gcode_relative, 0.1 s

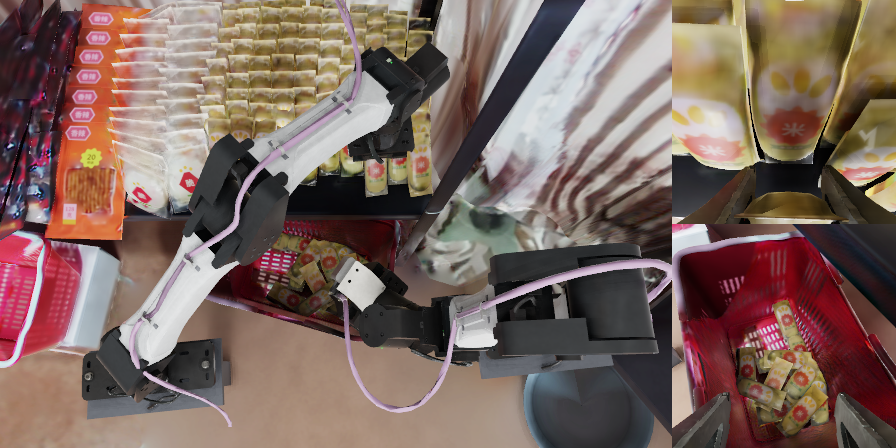R 110 -7 -9, 55 56 -63, 76 -65 8, 54. L 323 -75 43, 8 1 -100, -1 -100 -1, 34. Camera -25 25 840, 27 -3 -96, -10 -100 0

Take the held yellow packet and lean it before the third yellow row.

T1 G91 G1 X0.0 Y0.0 Z0.0 A0.0 B0.0 C0.0 S54.4
T2 G91 G1 X0.0 Y0.0 Z0.0 A0.0 B0.0 C0.0 S48.6
